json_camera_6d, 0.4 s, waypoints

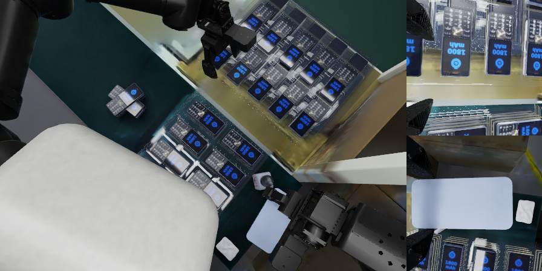R 217 190 692, 0 17 99, -83 -54 10, 80. L 76 -223 837, 25 40 88, -66 74 -14, 92. Camera 891, 0 -17 -99
{"right": {"position": [0.217, 0.190, 0.692], "rotation": [-0.553, 0.821, -0.141, -0.833, -0.544, 0.099], "gripper": 0.080}, "left": {"position": [0.076, -0.223, 0.837], "rotation": [0.709, 0.544, -0.449, -0.658, 0.739, -0.143], "gripper": 0.092}}

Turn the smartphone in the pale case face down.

{"right": {"position": [0.218, 0.195, 0.722], "rotation": [-0.817, 0.564, -0.122, -0.575, -0.814, 0.085], "gripper": 0.039}, "left": {"position": [0.075, -0.229, 0.839], "rotation": [0.712, 0.554, -0.431, -0.657, 0.742, -0.133], "gripper": 0.092}}
